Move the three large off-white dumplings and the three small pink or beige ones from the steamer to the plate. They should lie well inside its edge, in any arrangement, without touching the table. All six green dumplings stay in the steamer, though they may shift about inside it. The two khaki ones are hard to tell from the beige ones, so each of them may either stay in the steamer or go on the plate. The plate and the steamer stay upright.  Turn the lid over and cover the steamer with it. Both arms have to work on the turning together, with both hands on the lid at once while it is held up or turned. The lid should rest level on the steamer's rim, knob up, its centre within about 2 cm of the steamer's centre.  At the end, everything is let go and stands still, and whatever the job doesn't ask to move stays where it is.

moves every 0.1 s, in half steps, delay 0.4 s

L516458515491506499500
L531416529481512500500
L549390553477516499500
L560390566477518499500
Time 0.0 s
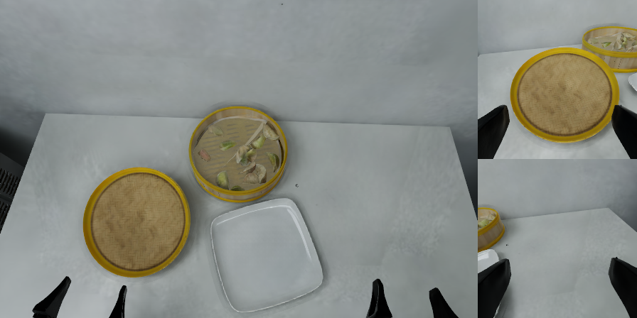C565 R574655253507527596599509490102 L429659259506534594599510490102

L560422569477516499500
L555444566481512500500
L549460562483510501500
L534474543487506501500
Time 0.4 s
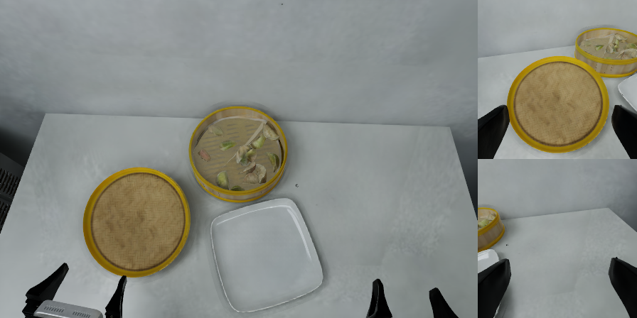C565 R574655253507527596599509490102 L434646265511543589598509483102

L540480545487508501500
L551486551487508501500
L556484561485510502500
L542488546490506501500
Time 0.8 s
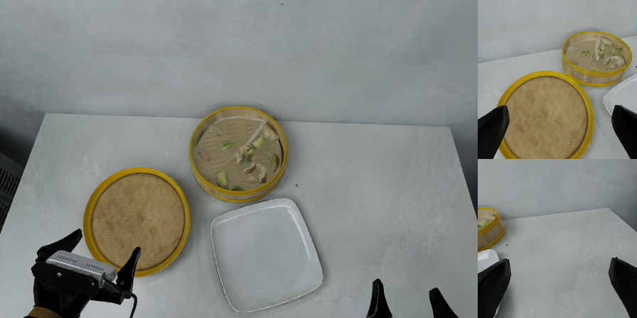C565 R574655253507527596599509490102 L443636277517553583597508475102

L545494545490508501500
L556502550487508501500
L564500560487508501500
L550504544490506501500
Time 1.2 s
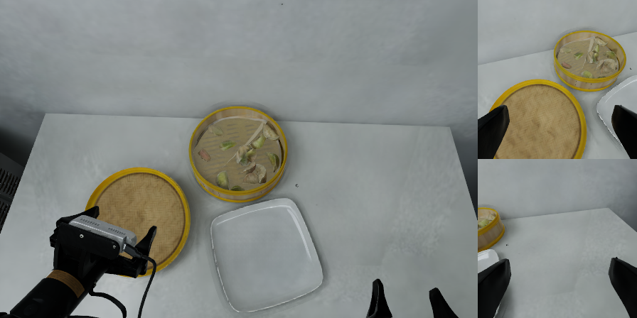C565 R574655253507527596599509490102 L449634284520559579595507471102

L549510543490506501500
L555514547489508502500
L566518553488508504500
L552514538491506504500
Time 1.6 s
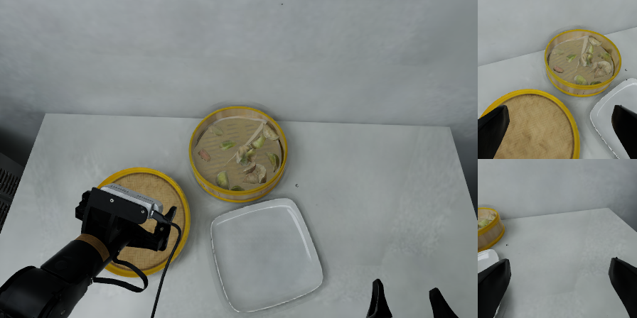C565 R574655253507527596599509490102 L459634294522565573594506466102

L553520536492506502500
L558524539492506502500
L565530546489508502500
L551524532492506502500
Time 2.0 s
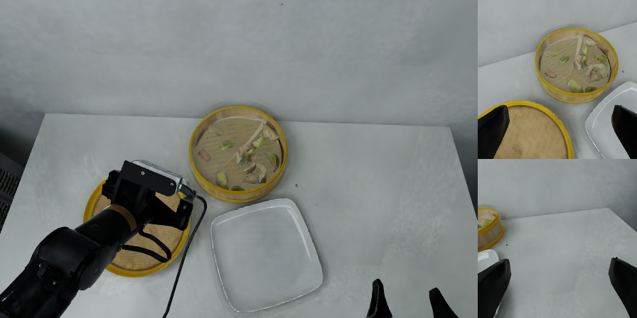C565 R574655253507527596599509490102 L466637301523569569593506463102

L552528530491506504500
L559534530491506504500
L566540535491506504500
L553534524492506502500
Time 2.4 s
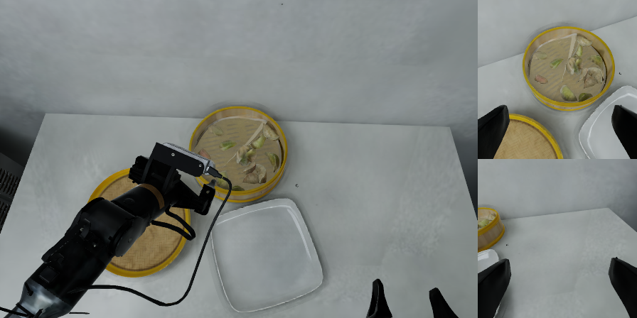C565 R574655253507527596599509490102 L474641308524572565591506460102

L545530519493504503500
L538526515494504501500
L537524512494504501500
L534522510
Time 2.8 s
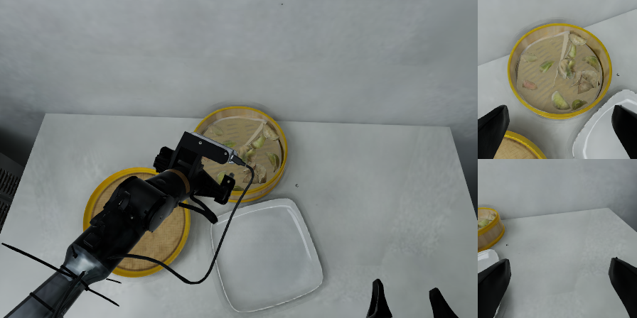C565 R574655253507527596599509490102 L483647314524576560590505457102

L529518507
L525514506497502501500
L523512505
L520510506497502501500
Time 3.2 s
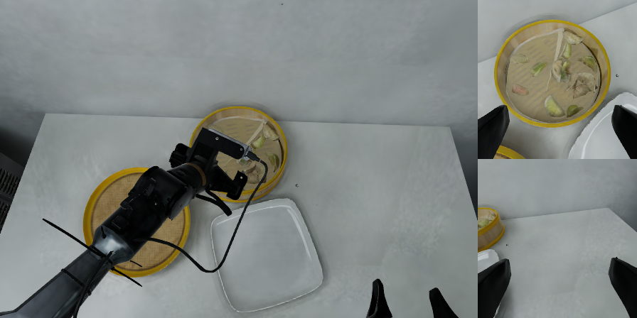C565 R574655253507527596599509490102 L489652317524578557589505455102

L519510503
L519510503497504501500
L516508501
L513504499
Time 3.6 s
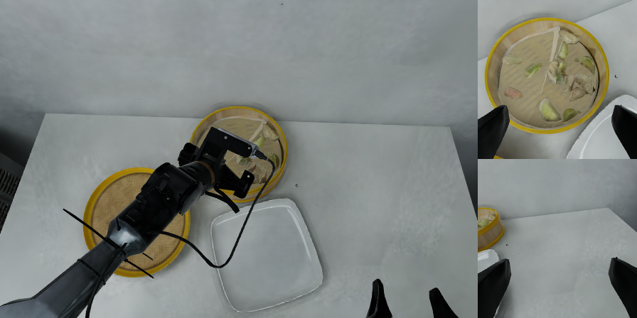C565 R574655253507527596599509490102 L492654318525579556589505454102

L512500496
L510498495
L510500495
L510500495
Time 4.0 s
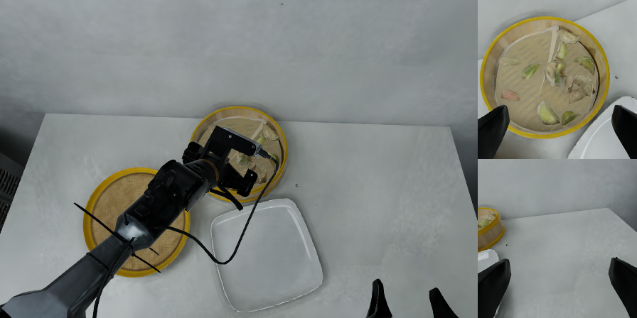C565 R574655253507527596599509490102 L493656320524580555588505453102

L508500495
L504500498
hold
hold
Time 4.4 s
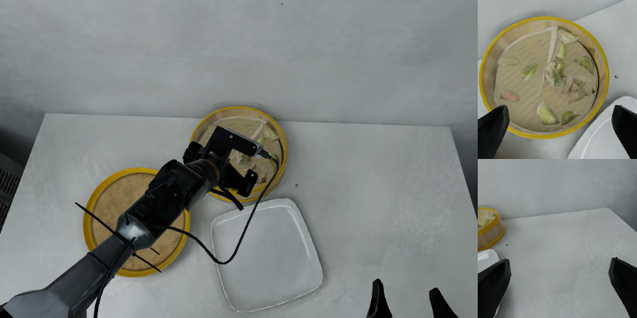C565 R574655253507527596599509490102 L494656319525580555588505453102

hold
L514510526502506501460
L528520549502512501460
L530526557500514500460
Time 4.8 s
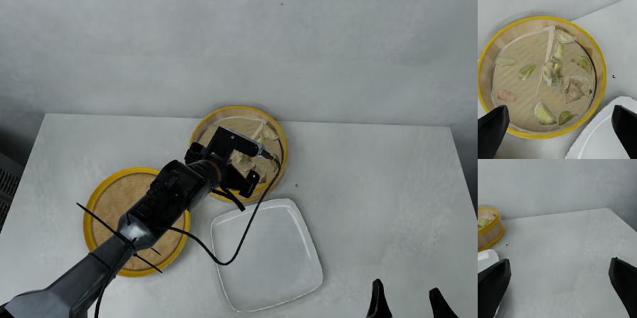C565 R574655253507527596599509490102 L494656319525580555588505453102

L530530561500516500466
L527528569500516500479
L524524563502516501493
L524528563502516501500
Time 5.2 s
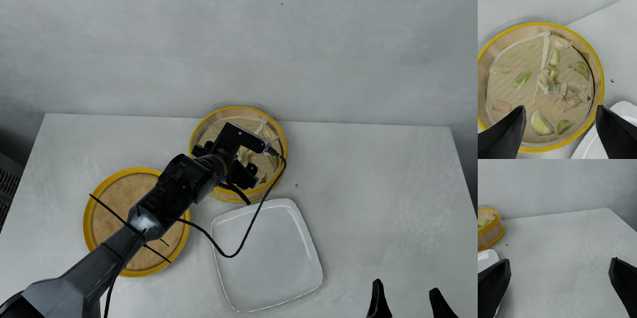C565 R574655253507527596599509490102 L499658323528580554585505448062

L524530560500516500500
L522530559500514500500
L510520540499510502500
L505520529499508502500
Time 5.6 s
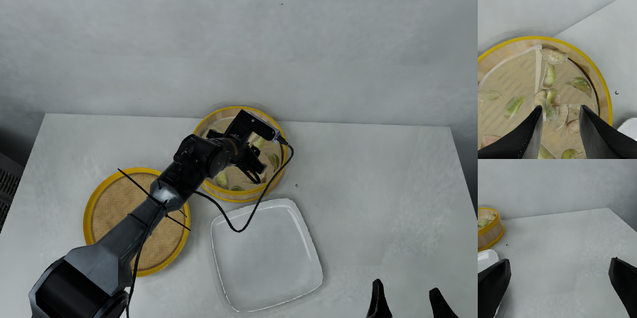C565 R574655253507527596599509490102 L506664335534580550579506439035

L503518525500506500500
L502518527500506500500
L501518524500506500500
L499514521
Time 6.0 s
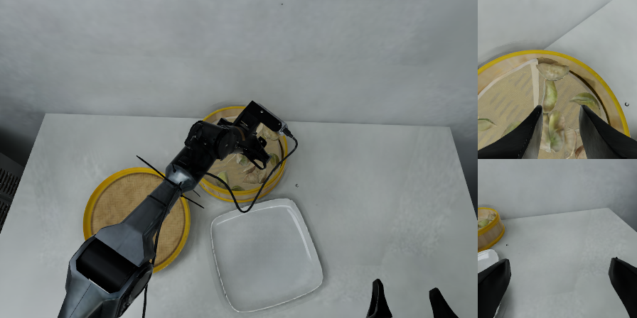C565 R574655253507527596599509490102 L510669342537580547574505433035

L498510518500502500500
L496508517500502500500
L496508517
L495510518500502500500
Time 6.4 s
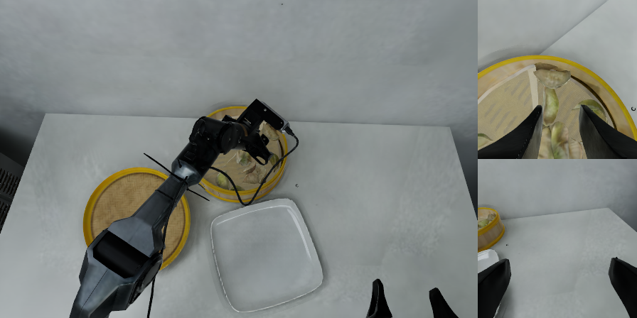C565 R574655253507527596599509490102 L512672345539580546571506429035

L493506515
L491502511
L489498507
L490496505
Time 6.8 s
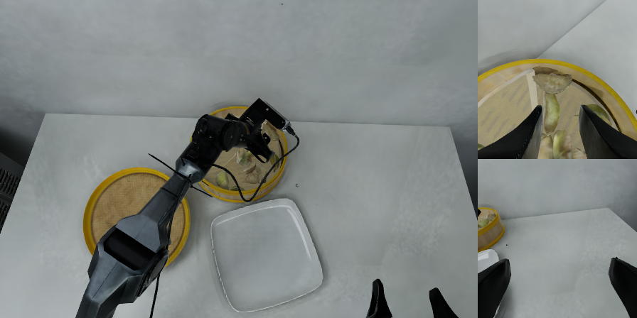C565 R574655253507527596599509490102 L514674347540580545569506428035

L489496507
L489496507
L491496506
L495496504
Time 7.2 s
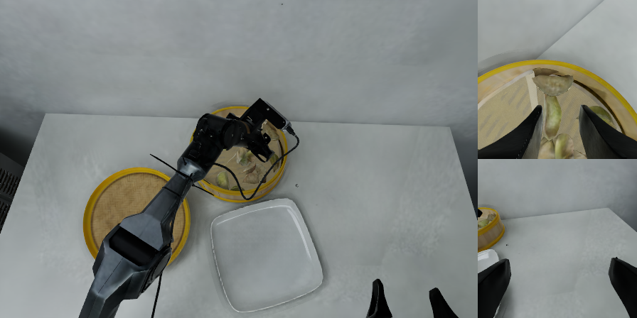C565 R574655253507527596599509490102 L514675347540580544569506427035

hold
hold
hold
L504520509
L506538516
